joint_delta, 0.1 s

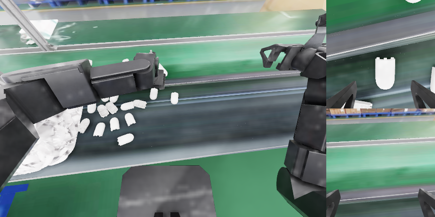R joints -13 25 -15 -111 -30 5 61, 591 -367 226, 93 2 -38, 3 -100 1, 99. L joints 59 -21 -83 95 64 68 -71, 579 70 59, 25 -2 -97, -9 -100 0, 69. Torso joints 100. Base. Camera 219 23 488, 50 0 -87, 0 -100 0

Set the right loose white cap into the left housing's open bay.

L493503500491500493508501 B500500500
